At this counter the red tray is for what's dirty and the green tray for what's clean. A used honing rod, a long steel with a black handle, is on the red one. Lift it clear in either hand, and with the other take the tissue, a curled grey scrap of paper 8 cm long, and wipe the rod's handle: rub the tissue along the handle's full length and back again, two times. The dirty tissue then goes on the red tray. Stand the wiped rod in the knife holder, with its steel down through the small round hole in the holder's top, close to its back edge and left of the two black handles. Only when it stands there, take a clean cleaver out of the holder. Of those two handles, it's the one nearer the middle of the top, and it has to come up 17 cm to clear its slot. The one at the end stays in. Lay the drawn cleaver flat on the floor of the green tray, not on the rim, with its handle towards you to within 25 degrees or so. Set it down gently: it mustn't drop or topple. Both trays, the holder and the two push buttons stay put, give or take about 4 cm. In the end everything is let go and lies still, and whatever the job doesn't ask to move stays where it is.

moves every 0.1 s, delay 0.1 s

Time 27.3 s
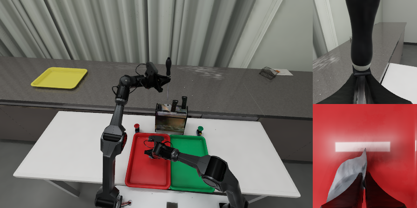C546 R501711349488594532599515492006 L517607406591511540538512408009

R500501500500500500536 L501509503
R500502500500500500516 L501511504
R501497498500500500505 L502507503500500499491
R501493496 L502505501
R503481494501500500500 L503504500500500499491
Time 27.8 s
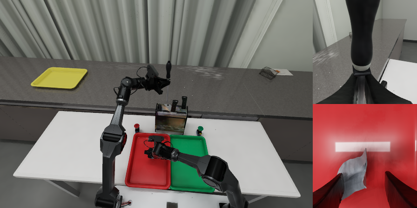C546 R501710349488594532599515492048 L517614408591514539538510408009

R505472492502500499500 L503505500
R508464496507500499500 L503504500
R510461502512500498500 L502505500500500499491
R513461511517501498500 L502502499
R516464516520501497500 L502499497
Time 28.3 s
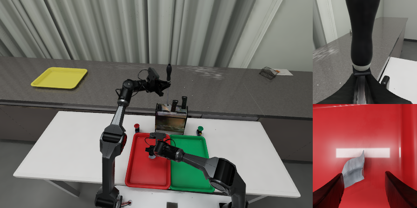C546 R504697349489591540599515493048 L518619410590515540539509408009

R513476513515501496500 L502495496
R513477514516501496500 L502493495
R514474516519501495500 L502492494
R512479514516501496500 L501493494
R512476516518501496500 L501493494
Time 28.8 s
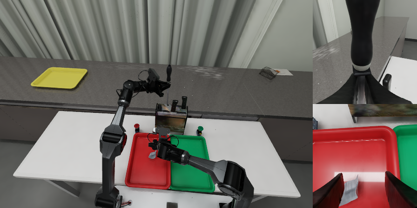C546 R509685355493580560599514494048 L518620410590515541540509409009

R514472518520501495500 L501493494
R512478514517501495500 L501494495
R513474516518501495500 L501496497
R514471518520501495500 L501499498
R512476515517501495500
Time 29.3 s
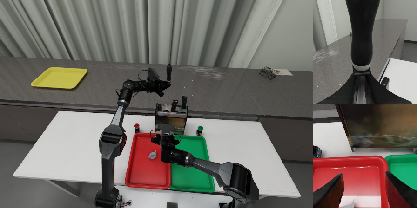C546 R513674361495565576599513496048 L519618409591513540539509408009

R512474515518501494500
R513474515519501494500
R513475515518502494500
R512476514517502495500
R511479512515502495500
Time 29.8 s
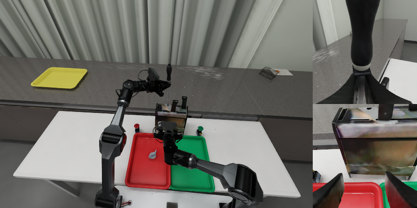C546 R517665366497547588599511498048 L519618409591513540539509408009

R511482511513502494500
R510485510512502495500
R510487509510503495500
R509489508509503495500
R509489507509503495500
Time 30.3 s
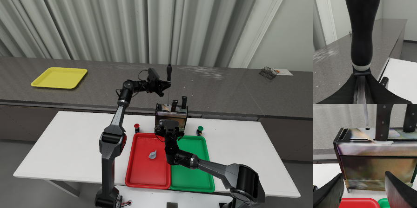C546 R519659369497537593599510499048 L519618409591513540539509408009

R509489507509503495500
R510489507509503495500
R509491506508503495500
R508493505507503495500
R507495504506503495500
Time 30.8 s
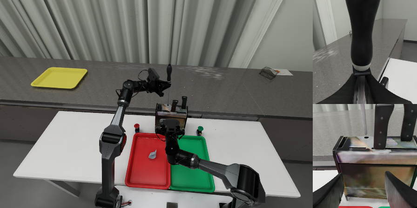C546 R520657371498532595600509499048 L519618409591513540539509408009

R507496504505503495500
R507497504505503495500
R507497503505503495500
R505498503504502497500
R502500502502501498500
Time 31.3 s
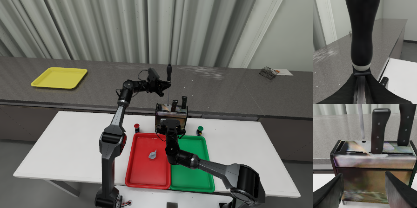C546 R521655371500529596600507498048 L519618409591513540539509408009

hold
R500502501
R500502500
hold
hold
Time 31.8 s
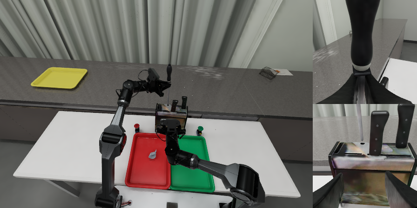C546 R522655371501528596600505498048 L519618409591513540539509408009

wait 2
L500501501
L500502501
L500503502
L500505502
L500507502499500500491
L500509503
L500509503
L500508503
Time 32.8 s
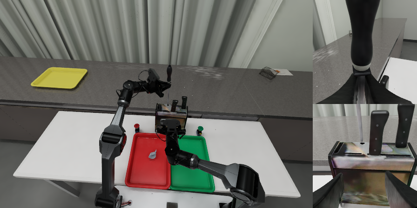C546 R522655371501528596600505498048 L519620409591513539538510408009

L500507503
L499504503
L499502502
L499501502
L499501503
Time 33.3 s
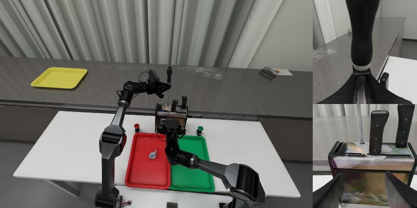C546 R522655371501528596600505498048 L519622409591514538537510408009

L499500502
hold
hold
hold
hold
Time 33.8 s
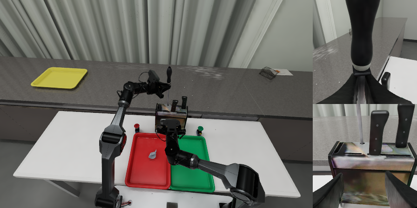C546 R522655371501528596600505498048 L519622410591514539538509408009

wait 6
L500503501499501500491
L500505501
L501510501
L501515502
L501518503499500500491
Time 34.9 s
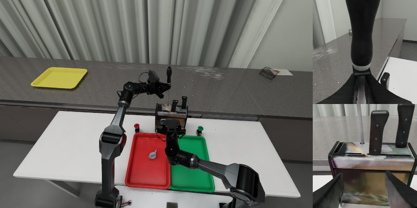C546 R522655371501528596600505498048 L519623410591514539538508408009

L501517503
L501515502499500500491
L502515500
L502516500
L503517499
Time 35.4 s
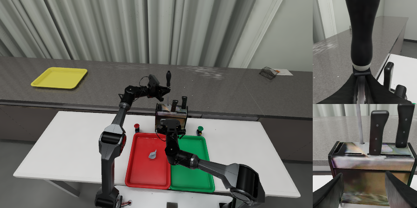C546 R522655371501528596600505498048 L519631412591514540540506408009

L503518499500502500491
L504518498
L504517498
L504518498500503500491
L504518498
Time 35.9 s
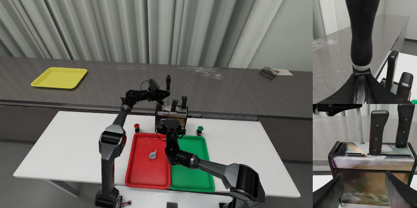C546 R522655371501528596600505498048 L519638413590514541540505409009

L503520498499503500491
L504523499
L504525499499503500491
L504525499499503501491
L504525499499504501491
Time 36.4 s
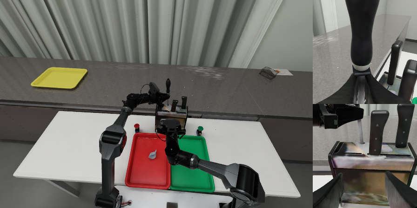C546 R522655371501528596600505498048 L520645413590514542542503409009

L504524499500504501491
L504522498500504500491
L503518497500504500491
L503515497500504500491
L504513496500505500491
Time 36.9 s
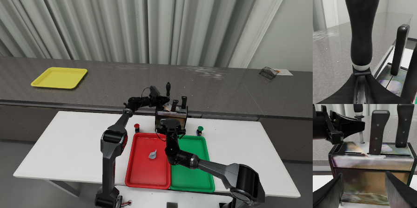C546 R522655371501528596600505498048 L520652415589515542542502409009

L504513495501505500491
L504514495501505501491
L504514495501505501491
L504513495500505500491
L504510494500505500491
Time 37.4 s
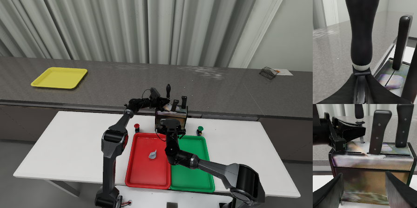C546 R522655371501528596600505498048 L521656415589516542542502409009

L503507494500505500491
L503505493500505500491
L503504493500505500491
L503504493500505500491
L503504493500505500491
L503503493501505500491
L503501493500505499491
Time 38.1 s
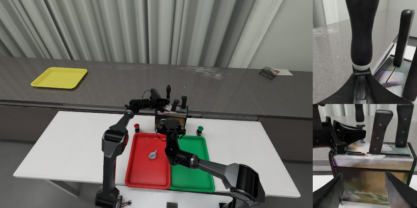C546 R522655371501528596600505498048 L521658415589516542542502409009

L503499494500504499491
L502498495
L502497497
L501497497
L501497498
L501498498
L502498498
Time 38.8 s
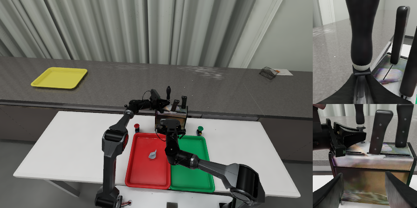C546 R522655371501528596600505498048 L521659414591516539539503408009

L502498498
L501498499
L501498499
L501498499
hold
hold
